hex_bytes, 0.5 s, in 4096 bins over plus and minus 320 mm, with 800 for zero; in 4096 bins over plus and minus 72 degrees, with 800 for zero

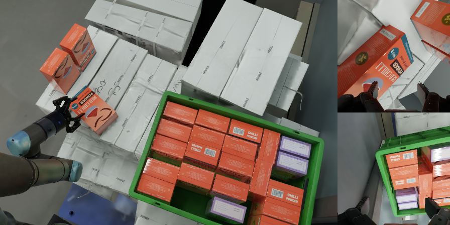R 365 841 -50, 23 88 41, -87 -1 50, 88. L -368 1162 468, 41 58 70, -31 -63 71, 67. Camera 1271, 0 93 36, 100 0 0

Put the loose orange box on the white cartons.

8008008008008008000006A38199159D0AFD5A700C
